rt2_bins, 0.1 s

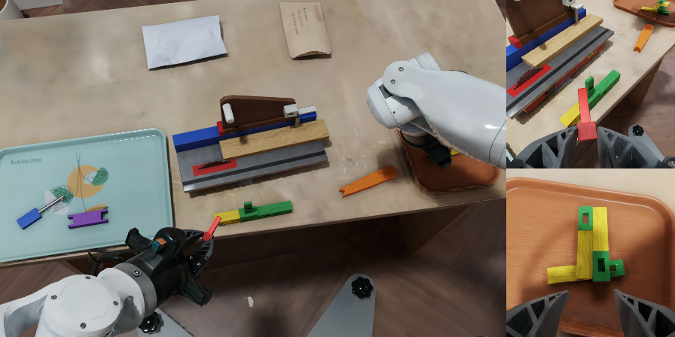R 456 -342 64, 10 -49 -87, -98 -20 0, 35. L 303 93 133, 52 -56 -65, -73 -69 1, 15. Camera 87 43 824, 43 -6 -90, -14 -99 0

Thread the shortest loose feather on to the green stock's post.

0 127 124 122 128 128 128 144 128 128 128 128 128 128 255
